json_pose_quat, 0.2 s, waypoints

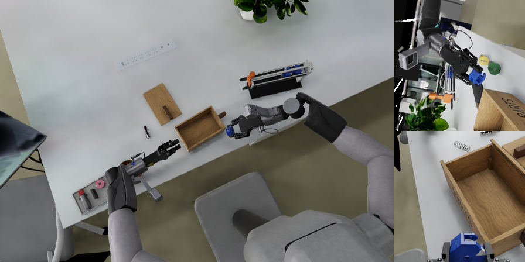R 430 -54 103, 15 82 -56, 94 -29 -18, 37. L 460 177 154, 13 -99 -9, -25 6 -97, 35. Camera 283 172 1120, 20 -9 -98, -41 -91 0
{"right": {"position": [0.430, -0.054, 0.103], "rotation": [0.338, -0.734, -0.491, -0.326], "gripper": 0.037}, "left": {"position": [0.460, 0.177, 0.154], "rotation": [0.039, 0.139, -0.726, 0.672], "gripper": 0.035}}

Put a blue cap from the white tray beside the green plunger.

{"right": {"position": [0.427, -0.065, 0.086], "rotation": [0.306, -0.749, -0.508, -0.297], "gripper": 0.024}, "left": {"position": [0.458, 0.207, 0.154], "rotation": [0.023, 0.138, -0.759, 0.636], "gripper": 0.034}}
